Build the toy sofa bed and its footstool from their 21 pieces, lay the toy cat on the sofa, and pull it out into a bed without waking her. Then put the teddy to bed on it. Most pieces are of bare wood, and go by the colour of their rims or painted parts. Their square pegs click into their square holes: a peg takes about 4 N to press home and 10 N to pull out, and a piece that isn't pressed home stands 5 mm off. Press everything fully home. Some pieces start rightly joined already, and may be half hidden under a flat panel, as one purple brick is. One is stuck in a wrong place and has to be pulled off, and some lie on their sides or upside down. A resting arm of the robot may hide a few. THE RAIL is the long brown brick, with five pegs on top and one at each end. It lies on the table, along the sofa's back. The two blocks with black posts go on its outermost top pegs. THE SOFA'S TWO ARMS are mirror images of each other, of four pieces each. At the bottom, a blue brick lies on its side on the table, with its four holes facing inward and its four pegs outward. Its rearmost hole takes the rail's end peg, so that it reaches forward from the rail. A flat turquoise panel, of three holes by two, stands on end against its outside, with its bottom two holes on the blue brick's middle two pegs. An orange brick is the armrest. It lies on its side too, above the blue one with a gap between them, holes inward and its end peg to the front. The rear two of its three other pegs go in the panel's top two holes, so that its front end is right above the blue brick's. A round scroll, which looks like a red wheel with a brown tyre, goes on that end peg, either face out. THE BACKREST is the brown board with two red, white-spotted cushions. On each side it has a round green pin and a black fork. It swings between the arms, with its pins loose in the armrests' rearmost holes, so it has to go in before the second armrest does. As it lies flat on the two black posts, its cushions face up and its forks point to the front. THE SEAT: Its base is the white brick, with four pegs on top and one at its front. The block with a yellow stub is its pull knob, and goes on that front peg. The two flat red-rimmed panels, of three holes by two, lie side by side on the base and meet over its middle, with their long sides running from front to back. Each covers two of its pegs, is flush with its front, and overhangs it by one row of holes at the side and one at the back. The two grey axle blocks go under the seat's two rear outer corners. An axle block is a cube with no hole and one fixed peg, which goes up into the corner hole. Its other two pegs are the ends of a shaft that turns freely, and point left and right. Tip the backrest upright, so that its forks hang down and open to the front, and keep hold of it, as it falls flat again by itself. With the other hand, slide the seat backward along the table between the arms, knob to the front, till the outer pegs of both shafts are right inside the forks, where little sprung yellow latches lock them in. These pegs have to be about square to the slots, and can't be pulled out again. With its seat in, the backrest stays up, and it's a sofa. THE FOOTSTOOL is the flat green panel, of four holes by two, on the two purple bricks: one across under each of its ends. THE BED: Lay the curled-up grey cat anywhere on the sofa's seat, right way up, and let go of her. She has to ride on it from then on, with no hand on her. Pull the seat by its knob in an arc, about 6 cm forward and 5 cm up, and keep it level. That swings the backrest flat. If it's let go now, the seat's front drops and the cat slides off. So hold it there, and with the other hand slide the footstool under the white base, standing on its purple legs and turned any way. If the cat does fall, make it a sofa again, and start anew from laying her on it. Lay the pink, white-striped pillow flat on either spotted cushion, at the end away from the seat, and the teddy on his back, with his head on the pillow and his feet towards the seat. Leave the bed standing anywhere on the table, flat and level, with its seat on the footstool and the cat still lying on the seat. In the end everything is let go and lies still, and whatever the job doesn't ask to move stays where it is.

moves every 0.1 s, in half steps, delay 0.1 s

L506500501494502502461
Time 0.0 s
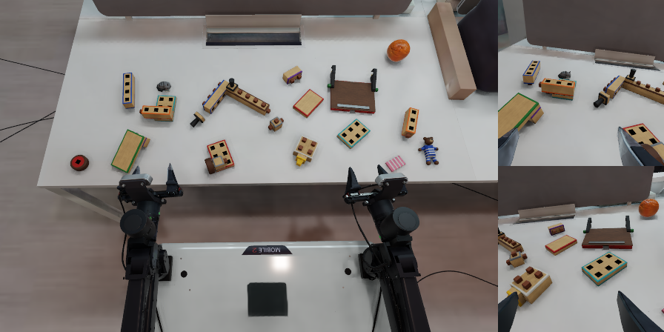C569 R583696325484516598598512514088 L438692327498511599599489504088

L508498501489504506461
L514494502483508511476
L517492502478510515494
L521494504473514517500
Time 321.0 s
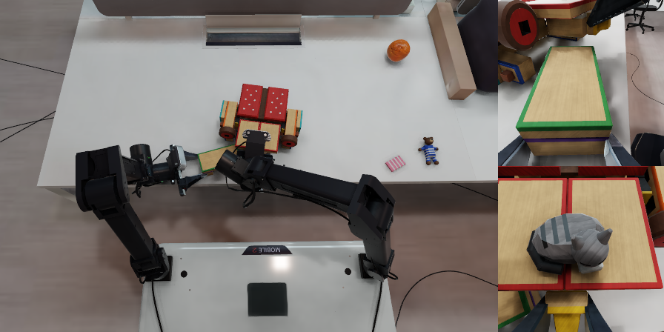C569 R508711340509575565599500486031 L470724337593525527528502404063

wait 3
L506500498
L512500498
L514500502
L513500503
L518500506
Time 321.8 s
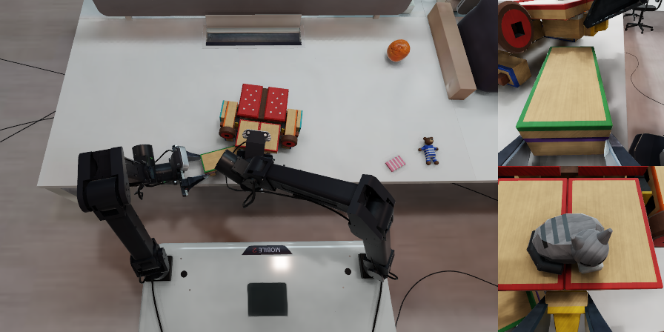C569 R508711340509575565599500486031 L472724337593525527527502404063

L525500508
L528500513
L527500514
L525500516
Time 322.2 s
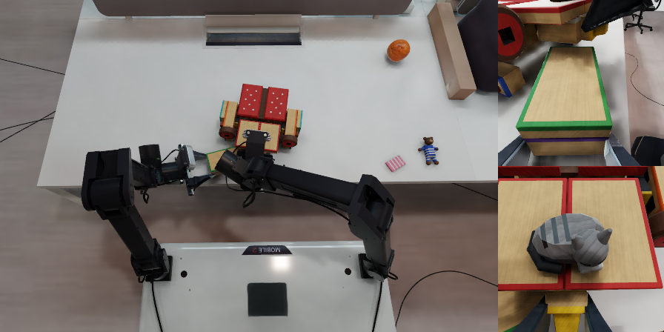C569 R508711340509575565599500486031 L477724338593525526527502404063

L525500516
L527500514
L528500513
L528500513
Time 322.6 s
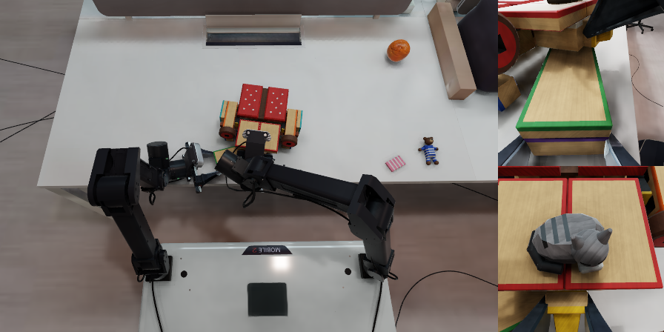C569 R508711340509575565599500486031 L482724340593525526527502404063

L526500513
L516500510
L513500510
L513500510
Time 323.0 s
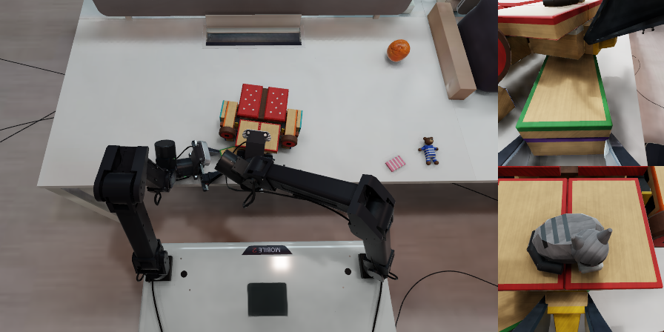C569 R508711340509575565599500486031 L487724341593525527527502404063

L515500509
L512500508
R500504500504500499490 L505500506
R500508500507500499490 L501500504
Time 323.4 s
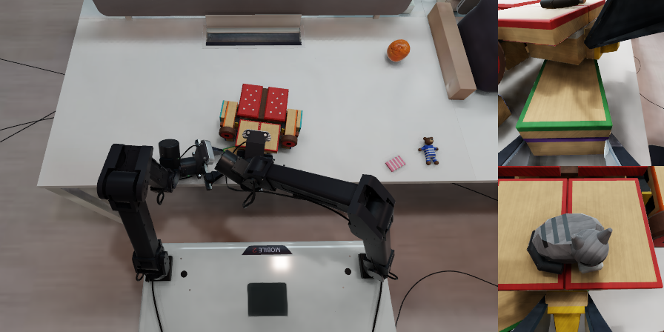C569 R508711340509575565599500486031 L489724342593525527527502404063

R501510502509500498490 L499500506
R501512502509500498490 L499500506
R501508502 L499500506
R501506502 L498500504
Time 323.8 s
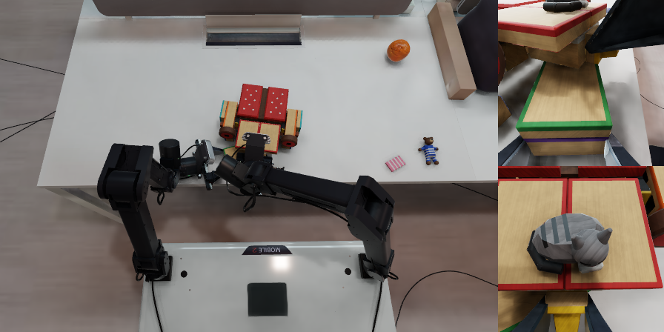C569 R508712340510571569599500486031 L490724342593525527527502404063

R501504502
R501504502
R501504502
R500504500
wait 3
R501502502500500500514 L500500500500498500520
R501502502500500500509 L500500500500498500520
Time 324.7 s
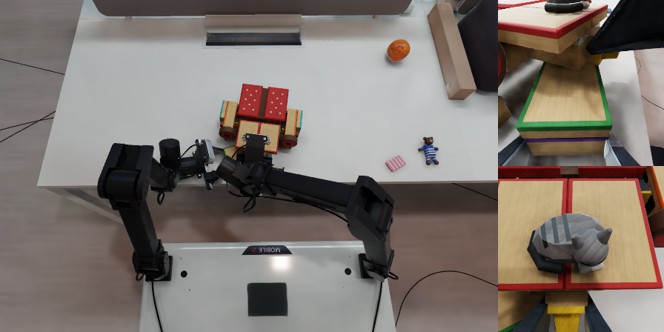C569 R508713340510571570599500486031 L490724342593525527527502404064

R500502500500500500506 L500500500500500500516
R502504499
R500490490 L482488491
R497476480 L463476486
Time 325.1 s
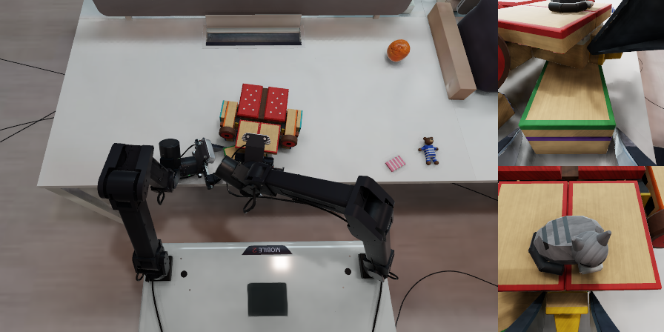C569 R508712340510570570599500486039 L489724342592526528529501404082

R497466474 L453468484
R497464474 L455470480
R501466476 L475482482
R500466474 L493492488
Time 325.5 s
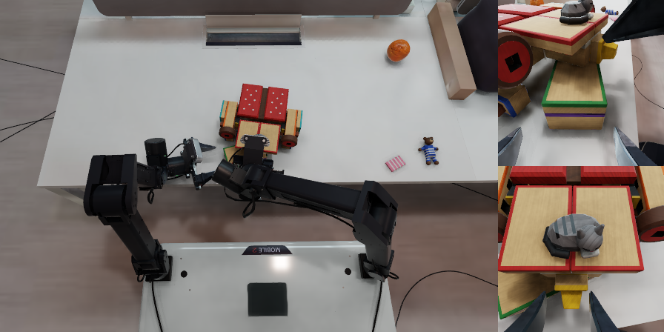C569 R507707336509571570599500487039 L480719341592526529530501404082

R523476487499508498500 L502496493
R547488498500512497500 L503494495
R569496503502518496500 L502492496
R579496503503520497500 L502494496
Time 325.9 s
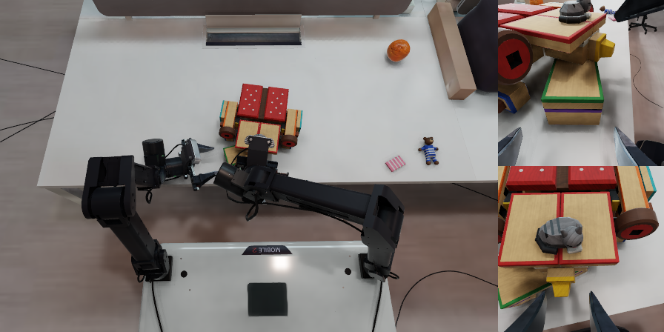C569 R512702334513570570598499483039 L480719340592526528529501404082

R565496501503518497500 L503496497
R564496503503518497515
R572500501503520497515
R582500500505522496508
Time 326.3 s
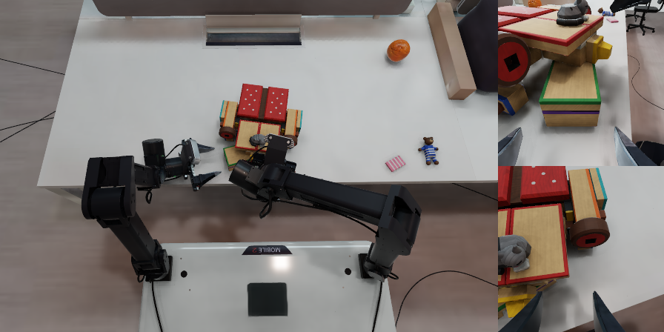C569 R525702334522568570596498471049 L480719339593526527528501404082

R554500500503514497500
R554500500502514496500
R567502500502518496500
R581502502503522495500
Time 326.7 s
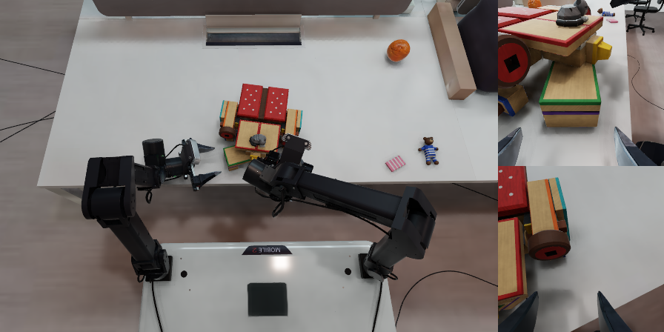C569 R536701334530566569592497462053 L480719340593525527528501404082

R555502502503514497500
R554504500503514497500
R565506501505518496500
R579508503503522495500
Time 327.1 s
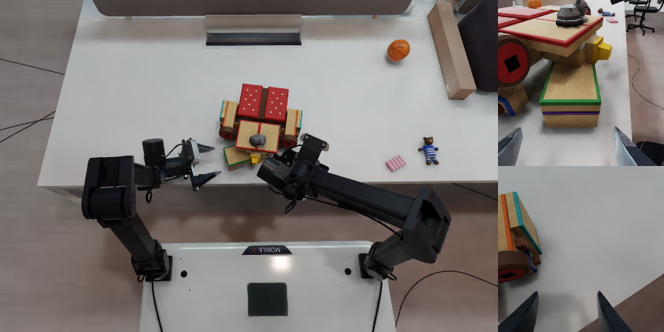C569 R549701334538564566588497452053 L480719340593525527528501404082

R552504501503514497500
R551506500503514497500
R564512500505516496500
R580514500503520495500
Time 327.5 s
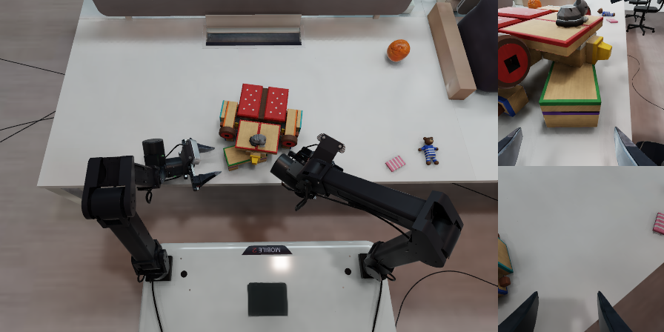C569 R560703334546562563582496443053 L480719340593525527528501404082

R551508503503514497500
R548510502503512497500
R562516501505516496500
R578518501503520495500
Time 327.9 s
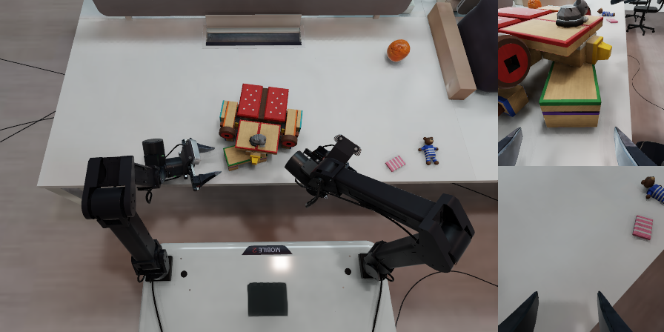C569 R572705334554560560576497435053 L480719340593525527528501404082

R550510501502512496500
R547512501502512496500
R562518501503514495500
R577524500503518495500
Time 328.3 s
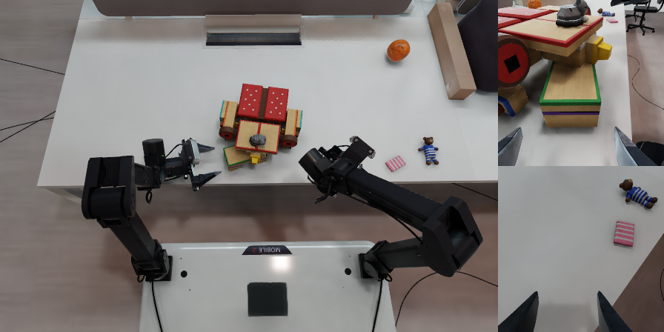C569 R583707334561557555568498427053 L480719340593525527528501404082

R547514504502512496500
R545514505502512496500
R561522502502514496500
R572526501502518496500
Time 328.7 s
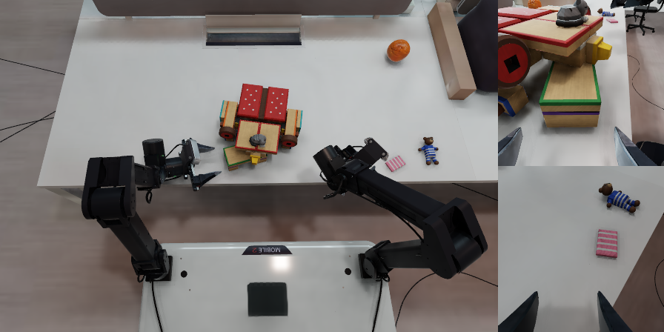C569 R595711334567555550561498420053 L480719340593525527528501404082

R545516502503510497500
R538514503503508497500
R541516500500510497500
R541516500500510497500
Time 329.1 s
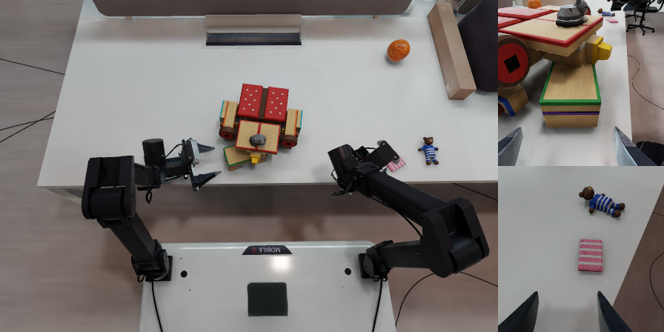C569 R605714334572553545554500416053 L480719340593525527528501404082

R533514499500506497500
R527512499500506497500
R516508500
R513510500
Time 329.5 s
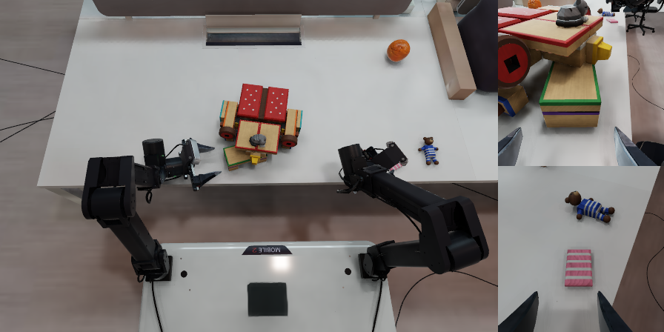C569 R611716334575551542549500413053 L480719340593525527528501404082

R513514500
R513516500497502500500
R511516501
R511518501497502500500
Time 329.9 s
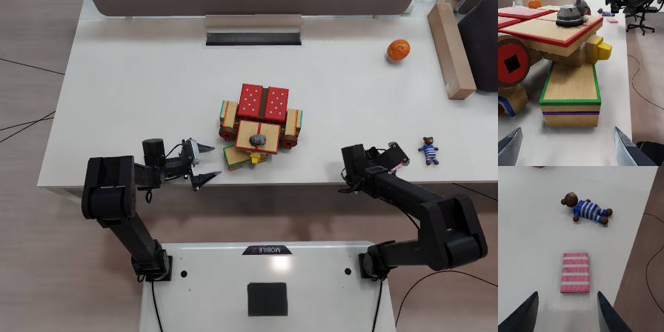C569 R613717334576550541548500412053 L480719340593525527528501404082

R510516500
R504512499
R502508499
R500508500
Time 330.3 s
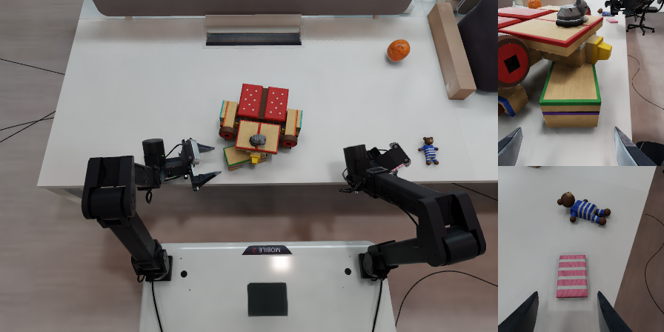C569 R614718334577550541547500412053 L480719340593525527528501404082

R499508498
R499508498
R499508498
R499508498
R500506500
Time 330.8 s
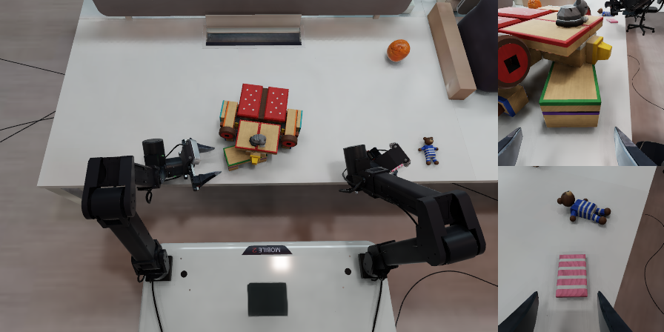C569 R614719334576550540547499412053 L480719340593525527528501404082

hold
hold
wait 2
R509514505
R518524509
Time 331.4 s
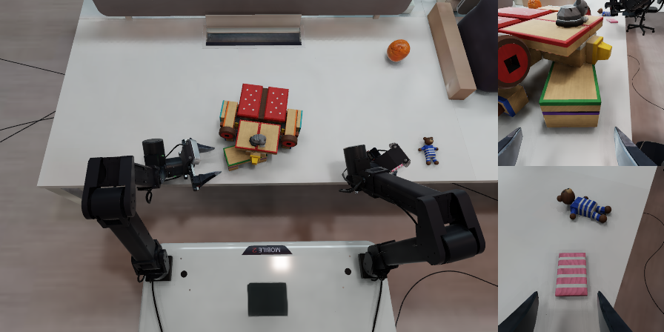C569 R615720334576551540547499412053 L480719340593525527528501404082

R515520509
R513514510
R513512510
R513512510
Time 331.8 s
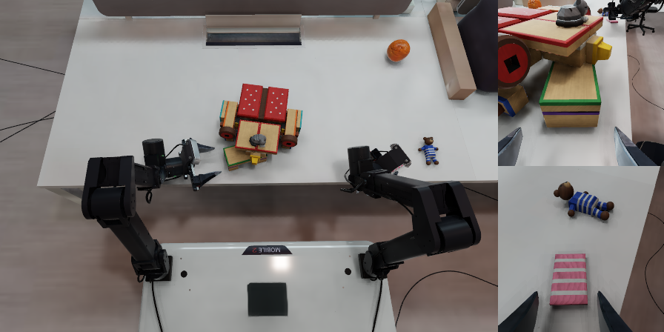C569 R618724335576551540547499412053 L480719340593525527528501404082

R510510510
R509508508
R505506506
R507506505
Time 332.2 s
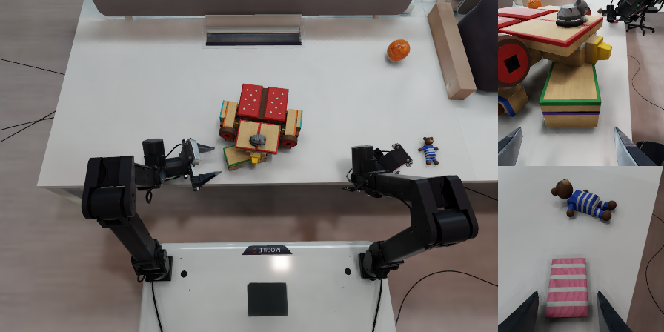C569 R620726337576551540547499412053 L480719340593525527528501404082

R508508507
R507506505
R503502503
hold
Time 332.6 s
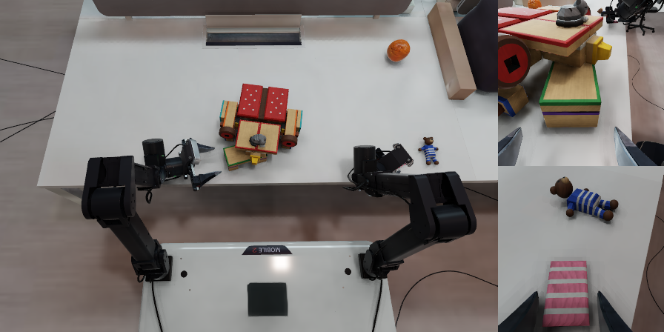C569 R621727337576551540547499412053 L480719340593525527528501404082

hold
hold
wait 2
R500500500502498499460
R500500500502498499460
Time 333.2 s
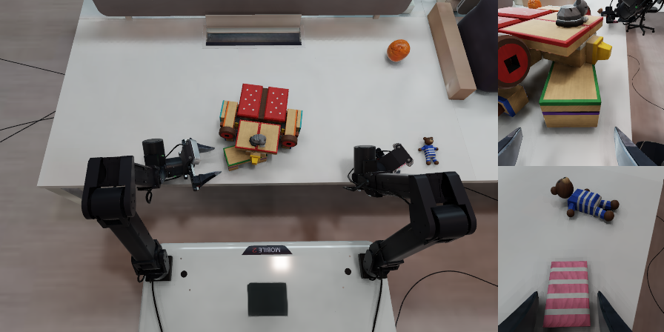C569 R621727338576551540547499412046 L480719340593525527528501404082

R498500501500500500461
R498500501500500500466
R500500500500500500466
R500500500500500500466
